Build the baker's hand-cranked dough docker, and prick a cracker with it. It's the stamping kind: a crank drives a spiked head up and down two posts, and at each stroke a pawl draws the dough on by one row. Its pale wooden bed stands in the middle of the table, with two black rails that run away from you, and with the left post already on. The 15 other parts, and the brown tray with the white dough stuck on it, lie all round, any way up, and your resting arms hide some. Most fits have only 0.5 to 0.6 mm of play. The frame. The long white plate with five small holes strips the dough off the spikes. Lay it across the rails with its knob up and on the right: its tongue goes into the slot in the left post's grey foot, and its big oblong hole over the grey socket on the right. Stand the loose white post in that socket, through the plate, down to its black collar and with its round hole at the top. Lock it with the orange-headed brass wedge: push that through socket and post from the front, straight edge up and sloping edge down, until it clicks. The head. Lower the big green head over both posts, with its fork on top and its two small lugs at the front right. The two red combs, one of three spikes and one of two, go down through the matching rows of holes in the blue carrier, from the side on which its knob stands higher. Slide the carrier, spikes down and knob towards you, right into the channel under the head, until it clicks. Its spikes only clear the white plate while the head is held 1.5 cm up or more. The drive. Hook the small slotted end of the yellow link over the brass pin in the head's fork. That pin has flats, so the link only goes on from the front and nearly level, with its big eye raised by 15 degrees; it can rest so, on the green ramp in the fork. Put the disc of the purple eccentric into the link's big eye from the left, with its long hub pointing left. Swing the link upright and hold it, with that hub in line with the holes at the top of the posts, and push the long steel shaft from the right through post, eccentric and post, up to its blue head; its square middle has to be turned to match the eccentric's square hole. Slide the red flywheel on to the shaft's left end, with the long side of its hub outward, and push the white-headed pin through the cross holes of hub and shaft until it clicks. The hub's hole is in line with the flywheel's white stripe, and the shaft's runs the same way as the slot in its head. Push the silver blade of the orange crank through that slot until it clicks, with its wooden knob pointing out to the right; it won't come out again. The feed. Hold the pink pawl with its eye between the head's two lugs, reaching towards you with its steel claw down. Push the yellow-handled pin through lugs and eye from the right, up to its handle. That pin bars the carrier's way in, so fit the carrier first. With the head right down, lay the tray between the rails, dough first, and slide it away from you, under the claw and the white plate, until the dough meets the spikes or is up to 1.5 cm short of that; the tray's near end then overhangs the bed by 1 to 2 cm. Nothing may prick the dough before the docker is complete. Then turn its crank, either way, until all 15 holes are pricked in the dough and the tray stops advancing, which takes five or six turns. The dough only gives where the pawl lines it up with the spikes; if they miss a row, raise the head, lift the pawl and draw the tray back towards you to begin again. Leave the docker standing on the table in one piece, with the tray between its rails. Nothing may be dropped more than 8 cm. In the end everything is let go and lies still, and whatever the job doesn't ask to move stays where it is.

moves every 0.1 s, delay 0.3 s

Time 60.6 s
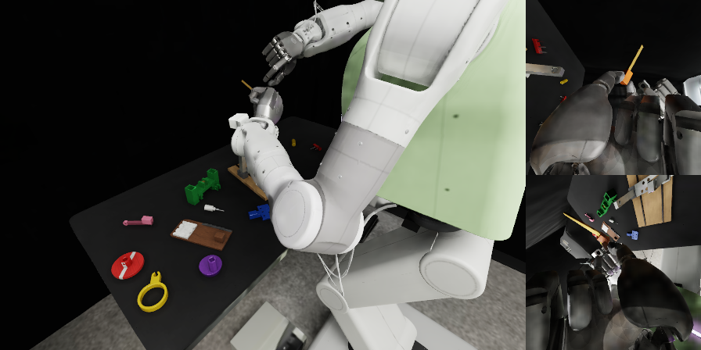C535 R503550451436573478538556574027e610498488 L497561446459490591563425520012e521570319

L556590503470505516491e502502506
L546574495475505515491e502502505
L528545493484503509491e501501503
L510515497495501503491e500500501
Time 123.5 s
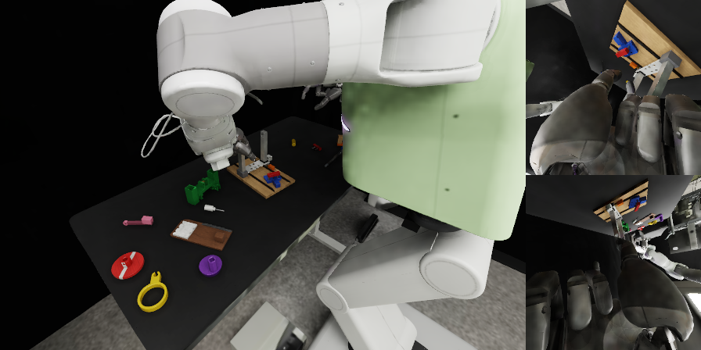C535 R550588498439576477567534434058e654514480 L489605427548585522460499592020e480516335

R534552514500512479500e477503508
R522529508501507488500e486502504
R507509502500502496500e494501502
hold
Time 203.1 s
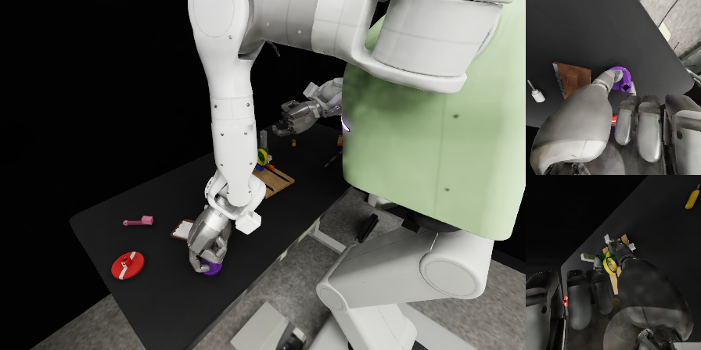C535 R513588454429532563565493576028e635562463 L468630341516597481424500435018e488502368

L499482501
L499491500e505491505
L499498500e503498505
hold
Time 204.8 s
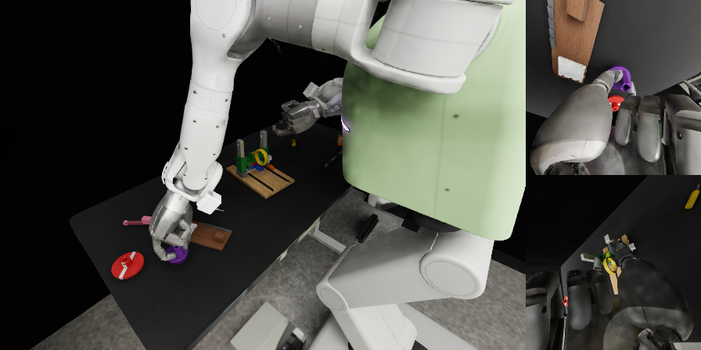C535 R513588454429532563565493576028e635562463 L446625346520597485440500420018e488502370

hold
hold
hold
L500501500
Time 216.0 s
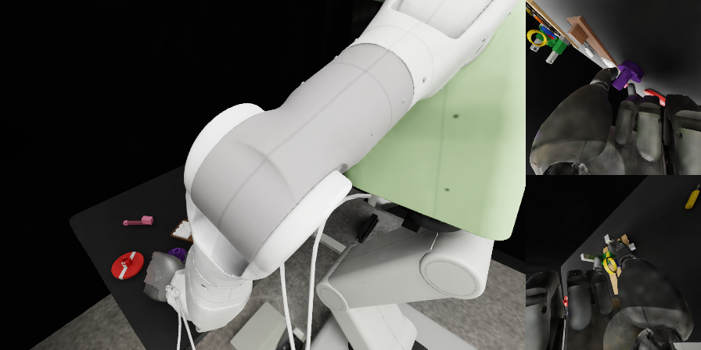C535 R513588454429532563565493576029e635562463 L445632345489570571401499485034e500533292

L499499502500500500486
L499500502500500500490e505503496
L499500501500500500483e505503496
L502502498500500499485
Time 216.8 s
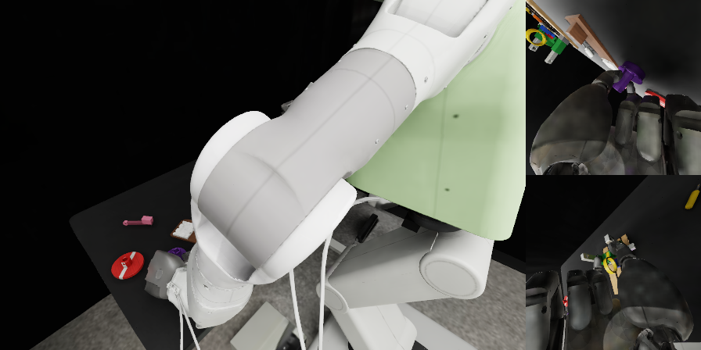C535 R513588454429532563565493576029e635562463 L444632347489570571401499485018e501534291

hold
L500488500
L500476500
L502464505501498499490
L506456512502497496490
L510458520505496493490
L514463528507494490490
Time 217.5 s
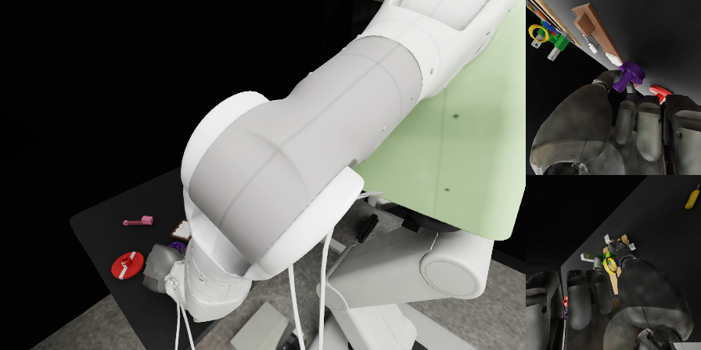C535 R513588454429532563565493576029e635562463 L445625348489570571401501484018e501528289

L513473525506495491490
L509480519505496494490
L504490510502498497490
L500497501
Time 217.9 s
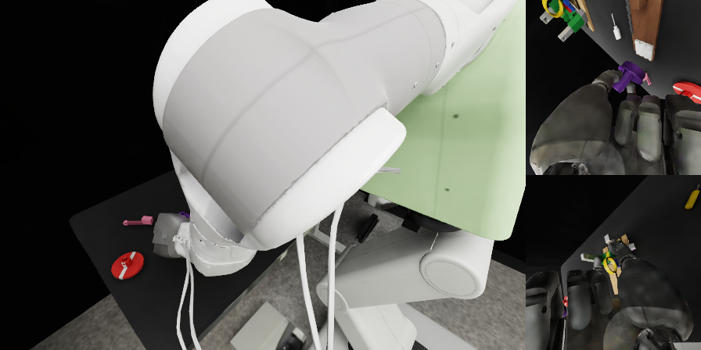C535 R513588454429532563565493576029e635562463 L451608358492565576403514478018e501515284

hold
hold
hold
L500501502501500499490e500501501
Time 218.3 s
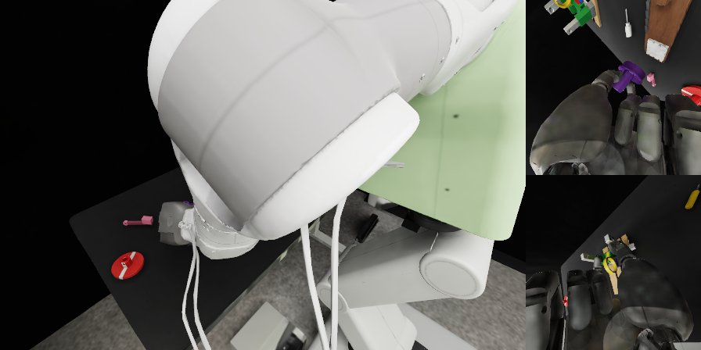C535 R513588454429532563565493576029e635562463 L452605361493563577405519476018e501513284

L502504506503498496490e499504502
L505507511505496492490e498508504
L508510517506495489490e496511506
L511513522508494486490e495514508
L513513529510494483490e493516511
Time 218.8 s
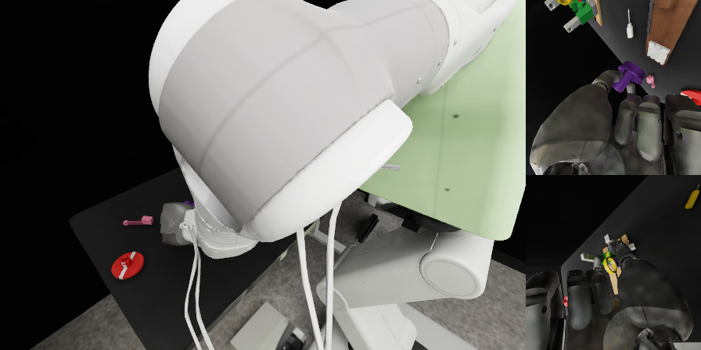C535 R513588454429532563565493576029e635562463 L453606363494561579406524474018e501515285

L517513534511494480490e491517514
L519511540511494479490e490517517
L521509544511494478490e489517521
L523506546511495477490e488515523
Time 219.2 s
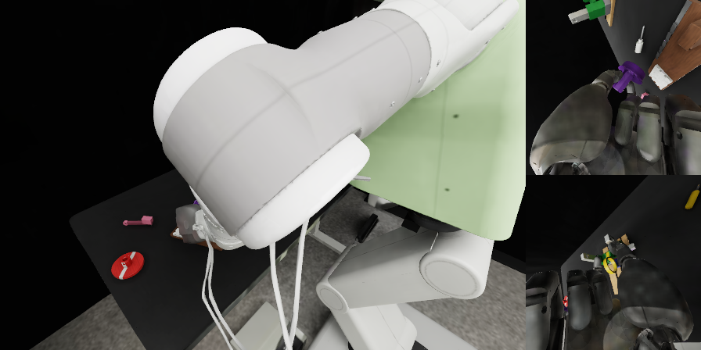C535 R513588454429532563565493576029e635562463 L458612373500551586418549470018e498521289

L524503548511497478490e487513526
L525500548510497479490e487511528
L524497547509497480490e487508529
L523495544508498481490e488504529
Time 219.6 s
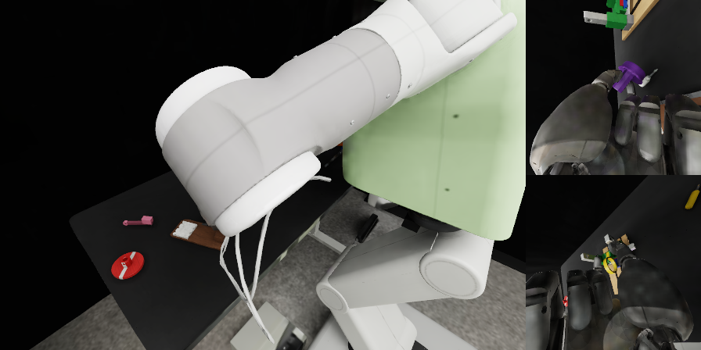C535 R513588454429532563565493576029e635562463 L468616392507535594443578475018e494527298

L521493540507499482490e488501529
L519492535506499484490e490499527
L516492531505499487490e491498524
L513492525504499490490e493497521
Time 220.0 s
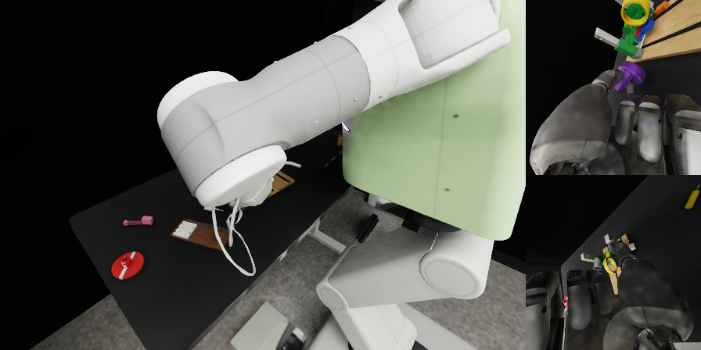C535 R513588454429532563565493576029e635562463 L478615411511520597472595484018e488530310

L510493520502499492490e494496517
L507495514501499494490e496497513
L504497508501500497490e498498507
L501499503e499499503
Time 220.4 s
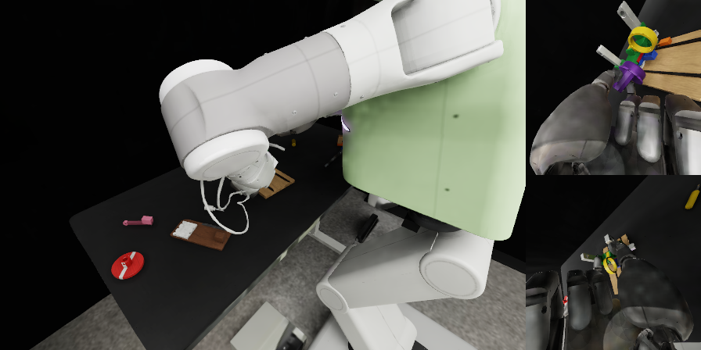C535 R513588454429532563565493576029e635562463 L484612423511511599491599490018e485530319

hold
hold
hold
hold
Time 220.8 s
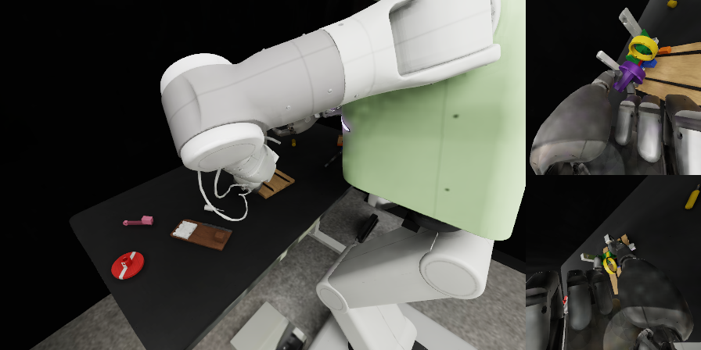C535 R513588454429532563565493576029e635562463 L486611425511510599495599491018e484529323

L502500502500500498490e499499503
L507502507500500495490e497497512
L513503513500500492490e495494522
L514503516500500491490e494490530
L510503515499500491490e495486534
L504501514499499493490e496484533
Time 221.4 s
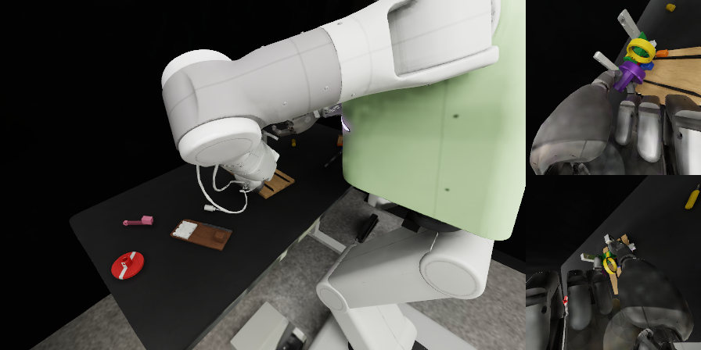C535 R513588454429532563565493576029e635562463 L488612427512509599501600490018e483527327

L499499512499498496490e498484531
L495499508498498498490e499485524
L495498505e500490515
L499499503e500496506
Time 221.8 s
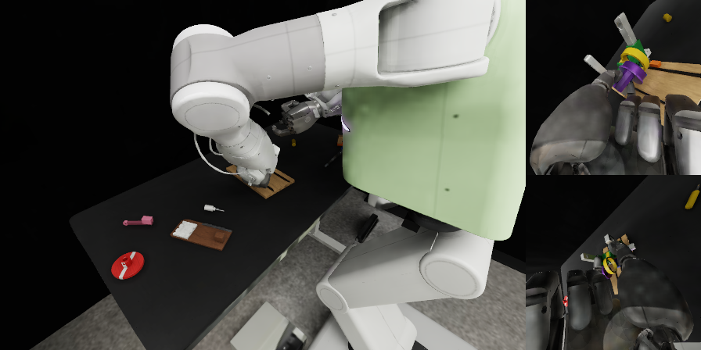C535 R513588454429532563565493576029e635562463 L491614433511510599514598489018e481522339

hold
hold
hold
hold
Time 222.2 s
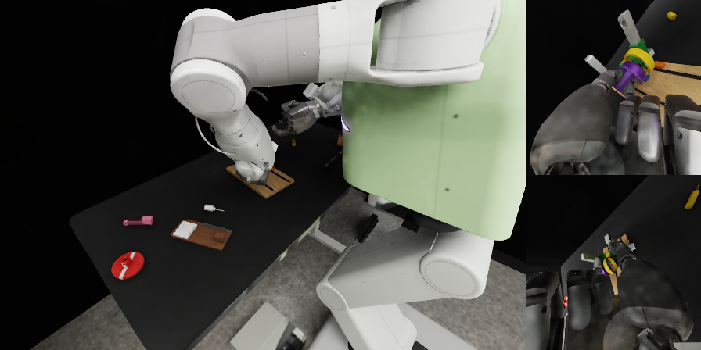C535 R513588454429532563565493576029e635562463 L489614435510511599515598488018e481518345

L500500501
L500500502
L501501503501499499490
L500501502
L500500502
L500500503
L501501503
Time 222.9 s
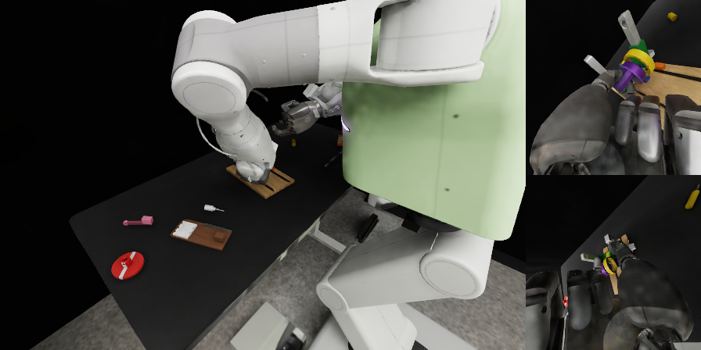C535 R513588454429532563565493576029e635562463 L490614436509510599516598489018e481519346

L501500502
hold
hold
hold
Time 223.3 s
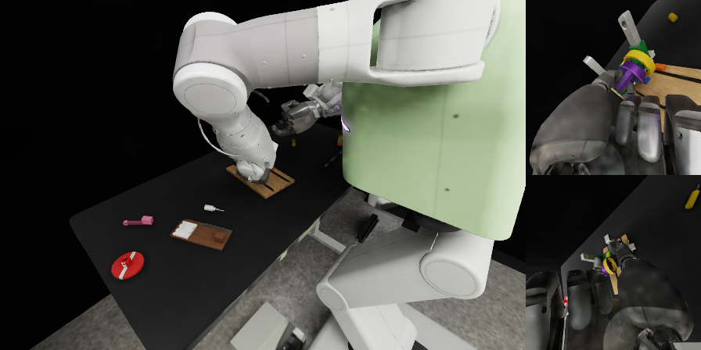C535 R513588454429532563565493576029e635562463 L490614437509510599516598489018e481519347

hold
L501500501
L502500502
L502500502
L502501502501500500490
L503501502
L503500502
L502499502
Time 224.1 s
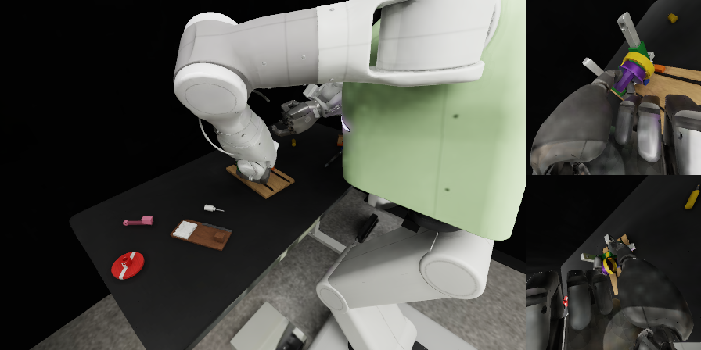C535 R513588454429532563565493576029e635562463 L490614437509510599516598489018e481520347

L502500502
L502500503
L503500502
L503500502
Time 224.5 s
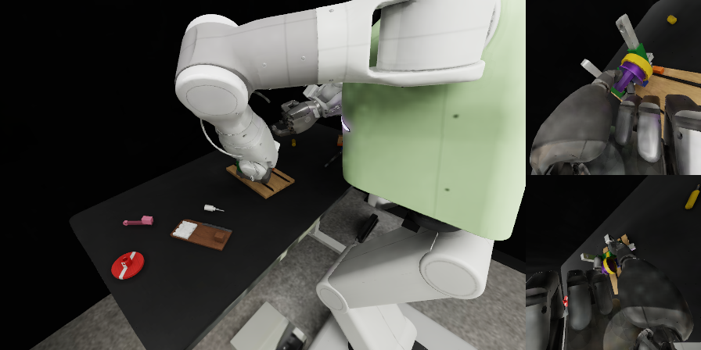C535 R513588454429532563565493576029e635562463 L491614438509509599516598490018e481520348

L502500502
L502500502
L502500502
L500500500
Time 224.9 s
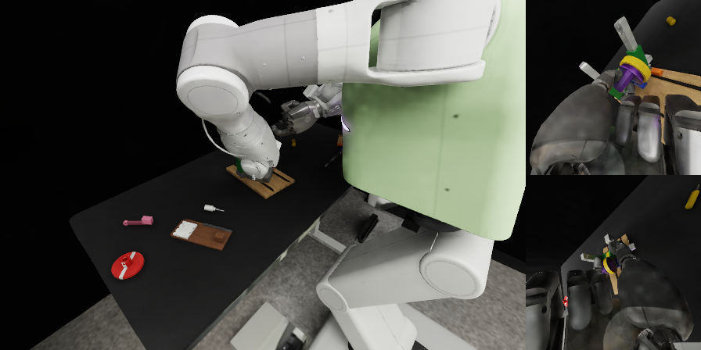C535 R513588454429532563565493576029e635562463 L492614439509509599516598490018e482520348

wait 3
L502500501
L503500502499499500490
L503499503
L500500500
L500500500
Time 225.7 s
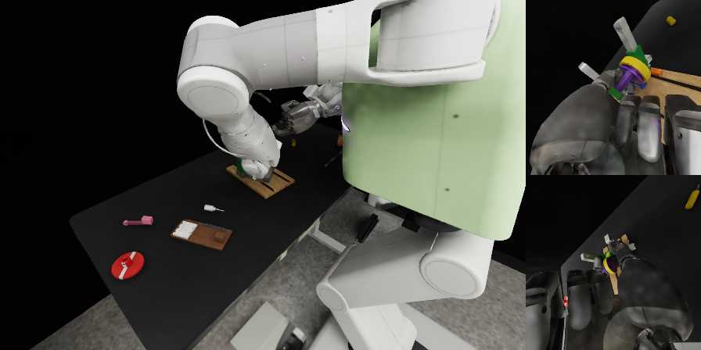C535 R513588454429532563565493576029e635562463 L493614439508509599516598489018e482521349

hold
hold
L500499501498499500490
L500498502497499500490
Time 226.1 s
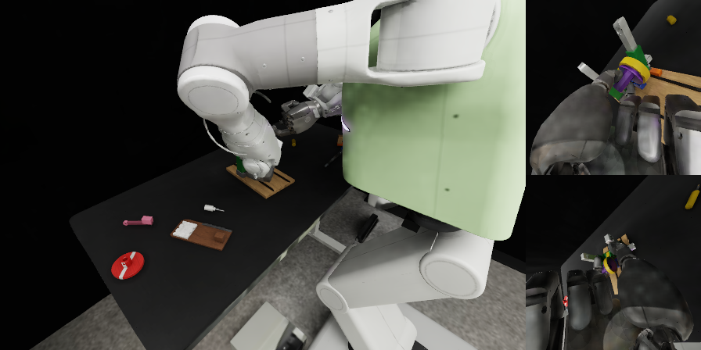C535 R513588454429532563565493576029e635562463 L493614440508510599516598489018e482520349

L499497502497500500490
L499496501497500499490
L499496502496499499490
L499497502496499500490
L499497501497500499490
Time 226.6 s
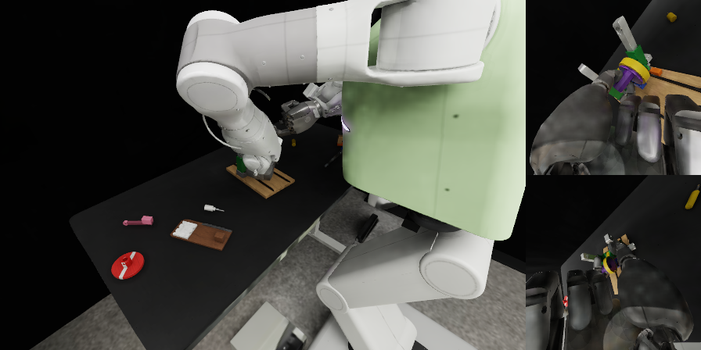C535 R513588454429532563565493576029e635562463 L493613440507514599516598485018e482519350

L499496501497500497490
L499496501497500497490
L499497502497500498490
L499497502497499498490
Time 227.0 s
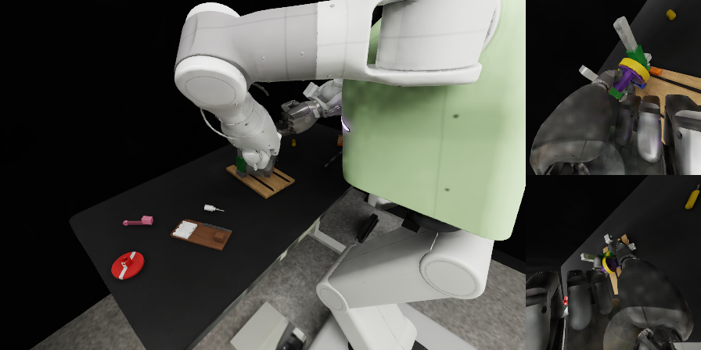C535 R513588454429532563565493576029e635562463 L493612440507519598518596480018e481517350

L499497501497499498490
L499496501497500498490
L499497501497500497490
L499497501497500497490
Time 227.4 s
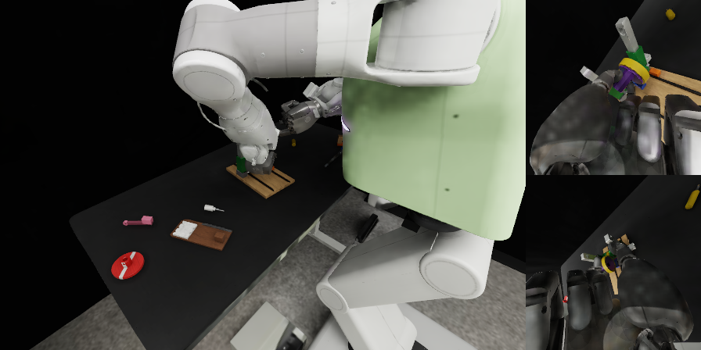C535 R513588454429532563565493576029e635562463 L492611441508523597522595476018e481515350

L499497501497500497490
L499497501496500497490
L499498501497500498490
L499498502498500498490
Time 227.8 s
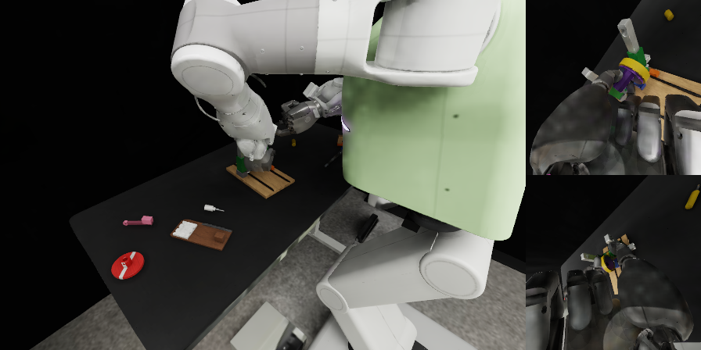C535 R513588454429532563565493576029e635562463 L492610441509526596526593473018e481513350

L499498501497499497490
L499497501496499497490
L499497502496500498490
L499497502496500498490
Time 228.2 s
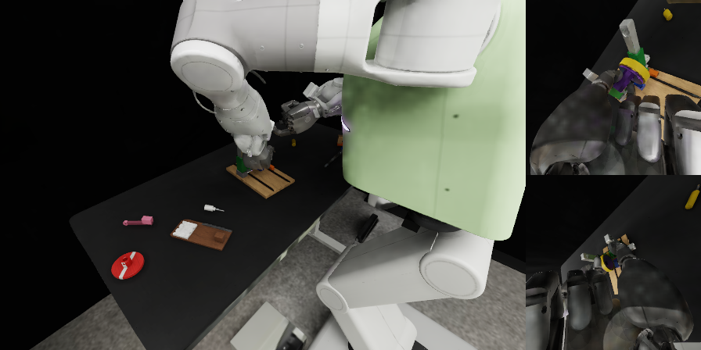C535 R513588454429532563565493576029e635562463 L491609442510529595529590469018e481511351

L499499501497500498490
L499499501498500498490
L499498501497500497490
L499497502496500497490
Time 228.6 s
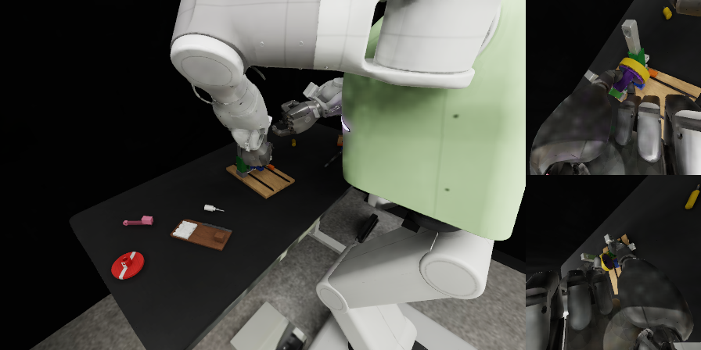C535 R513588454429532563565493576029e635562463 L491608443511534594532588465018e481510352

L499497502496500497490
L499498501497499497490
L499498501498499498490
L499498501497500498490
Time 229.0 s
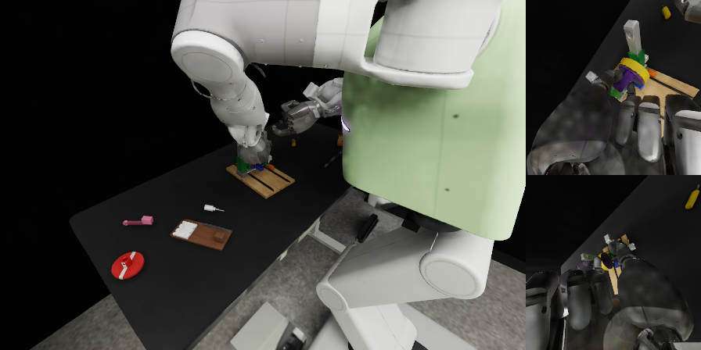C535 R513588454429532563565493576029e635562463 L490607443513537592536585461018e481509353

L499498501496500497490
L499498502496500497490
L499498502497500497490
L499498502497500497490
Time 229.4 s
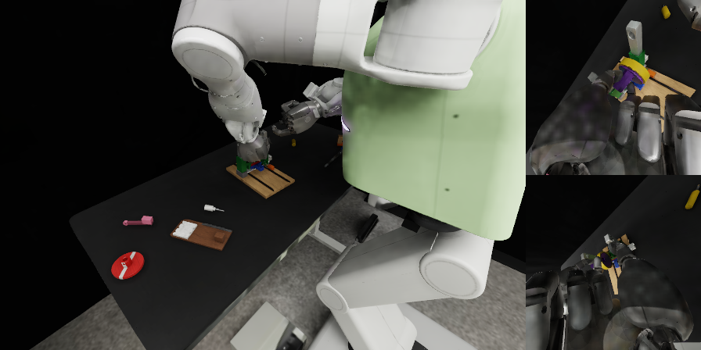C535 R513588454429532563565493576029e635562463 L489606444514540591539582458018e482508354

L500498501497500498490
hold
hold
hold
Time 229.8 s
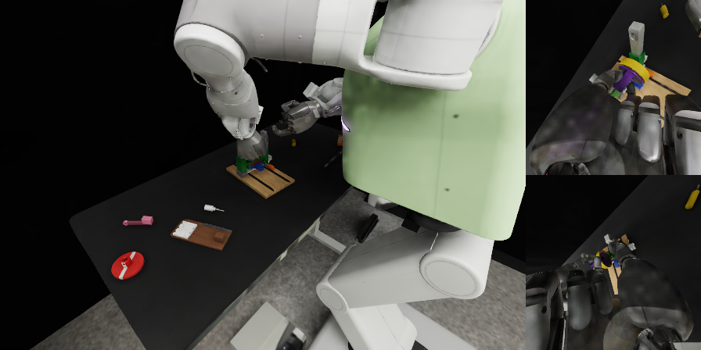C535 R513588454429532563565493576029e635562463 L489606445516543589542578454018e482507356

hold
L499500500499499499490
L498499501498499499490
L498499502497500498490
L498499502497500498490
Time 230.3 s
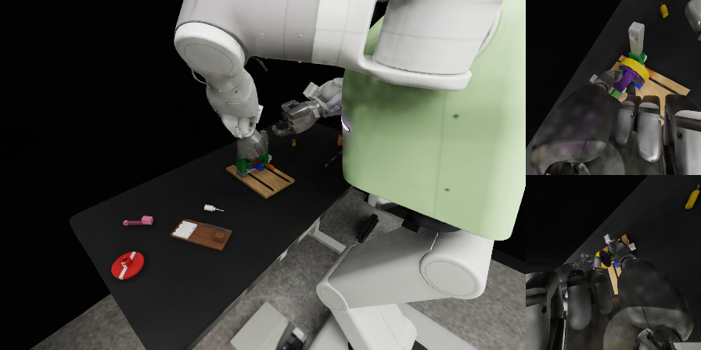C535 R513588454429532563565493576029e635562463 L489605445516544588543578453018e482506357

L498499502497499499490
L498499501
L498499501498500499490
L498499502498500498490
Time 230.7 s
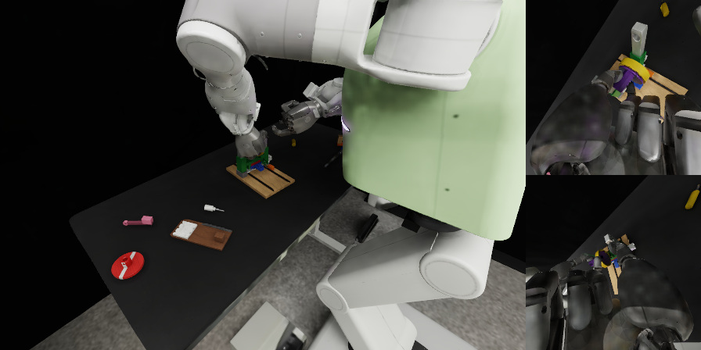C535 R513588454429532563565493576029e635562463 L488605446516547587545575451018e483506358

L498499502498500498490
L498499501
L498499502498500499490
L499499501
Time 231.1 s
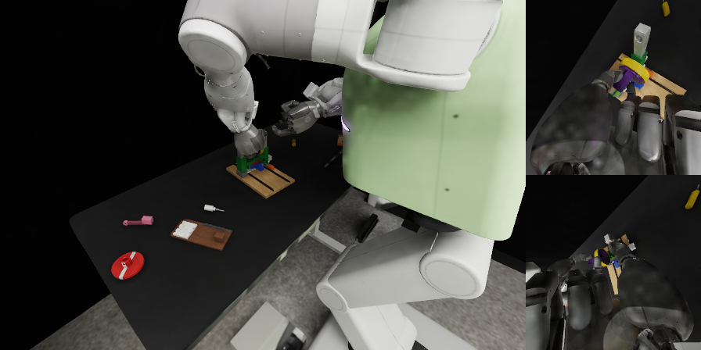C535 R513588454429532563565493576029e635562463 L487604446517549585547572449018e483506360

L499499501
L498499502
L498499502
L498499502
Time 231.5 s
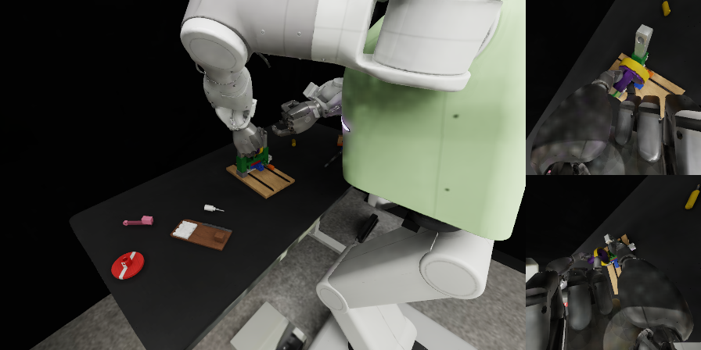C535 R513588454429532563565493576029e635562463 L487604447518551584548570448018e484505361

L498499502
L498499501
L498500501
L498500502
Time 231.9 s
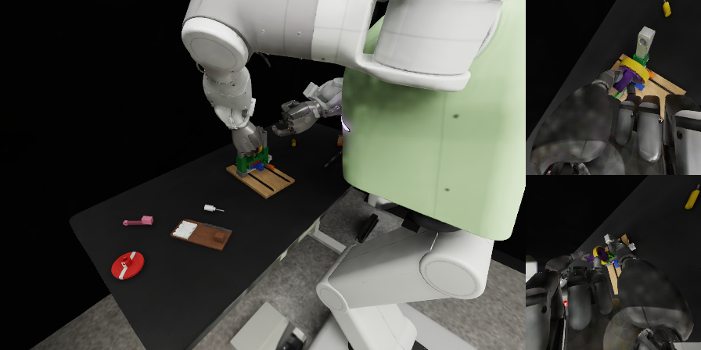C535 R513588454429532563565493576029e635562463 L486604448518551584548570447018e484505362

L498499502
L498499502
L497500502
L498500501
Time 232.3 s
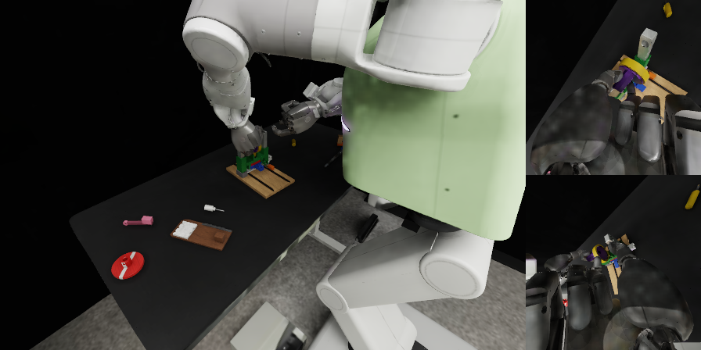C535 R513588454429532563565493576029e635562463 L485603449518551584548570447018e484505362

L498500501
L498500502
L498500502
L498500502
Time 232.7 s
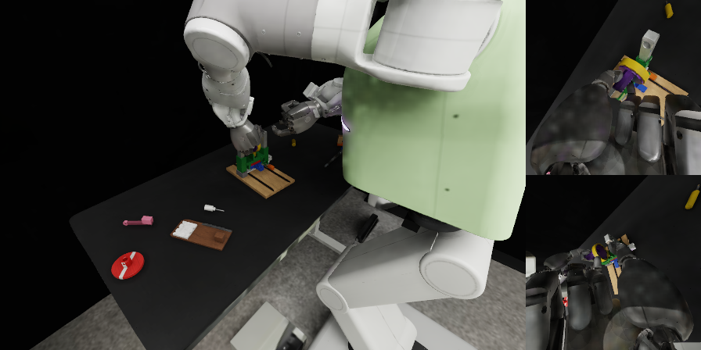C535 R513588454429532563565493576029e635562463 L484603450518551584548570447018e485506363

L498500502
hold
hold
hold
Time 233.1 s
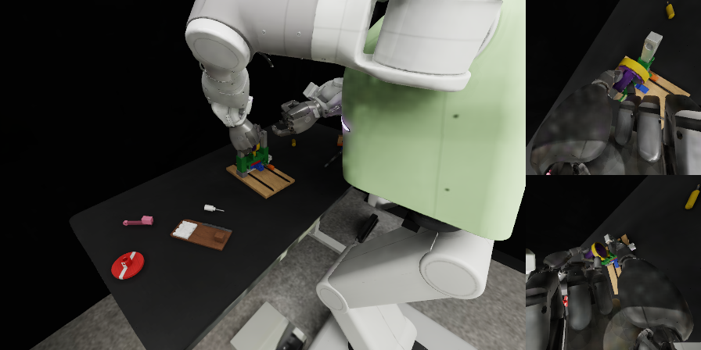C535 R513588454429532563565493576029e635562463 L483603451518551584548570448018e485506364

hold
Re500500500
R500500500502499500500e499499501
R499500500504498500500e498499502
R498499500506498500500e497498503
R497499499509497500500e496497504
R496499499510495501500e496496505
